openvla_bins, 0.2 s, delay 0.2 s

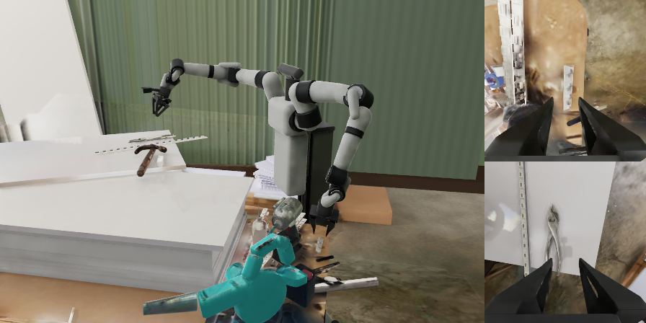R -422 -237 2224, -39 91 14, -45 -32 84, 44. L 289 260 1673, -7 86 50, 96 19 -19, 42. Camera 880, 0 -94 -34

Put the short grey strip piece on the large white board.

128 128 128 128 128 128 127 128 140 131 127 128 128 120
